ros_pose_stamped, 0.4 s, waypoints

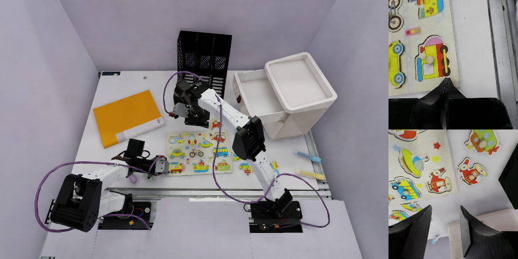R 358 -28 116, 13 -3 -99, 98 -12 13, 38. L 162 142 25, 4 -85 -53, -99 4 -14, 0. Camera -169 9 957, 51 2 -86, 0 -100 -2
right_pose: {position: {x: 0.3578, y: -0.0284, z: 0.1163}, orientation: {x: 0.747, y: 0.661, z: 0.037, w: 0.053}}
right_gripper: {position: 0.0379}
left_pose: {position: {x: 0.1620, y: 0.1420, z: 0.0250}, orientation: {x: 0.580, y: -0.653, z: 0.377, w: 0.307}}
left_gripper: {position: 0.0000}

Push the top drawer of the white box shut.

right_pose: {position: {x: 0.3778, y: -0.0884, z: 0.1763}, orientation: {x: 0.669, y: 0.729, z: 0.042, w: 0.135}}
right_gripper: {position: 0.0391}
left_pose: {position: {x: 0.1592, y: 0.1494, z: 0.0151}, orientation: {x: 0.602, y: -0.652, z: 0.360, w: 0.289}}
